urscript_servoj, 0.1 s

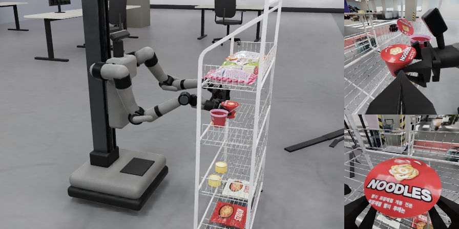R joints 0 -13 -18 -112 -14 44 -8, 670 9 -230, 91 32 -27, 33 -94 0, 79. L joints -18 32 -9 -103 29 19 -50, 633 78 -195, 44 -88 -17, -89 -45 -1, 0. Torso joints 257. Base. Camera 1009 -1840 427, -32 88 -34, 94 34 0
servoj([0.0036, -0.2207, -0.3144, -1.9626, -0.2458, 0.7746, -0.1337]) # right
rq_move(31) # right
servoj([-0.3190, 0.5550, -0.1617, -1.7923, 0.5146, 0.3315, -0.8762]) # left
rq_move(255) # left
set_torso([0.257])
set_base([0.000, 0.000, 0.0000])

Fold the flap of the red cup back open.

servoj([0.0036, -0.2168, -0.3141, -1.9626, -0.2458, 0.7717, -0.1344]) # right
rq_move(37) # right
servoj([-0.3323, 0.5359, -0.1724, -1.7792, 0.5061, 0.3315, -0.8709]) # left
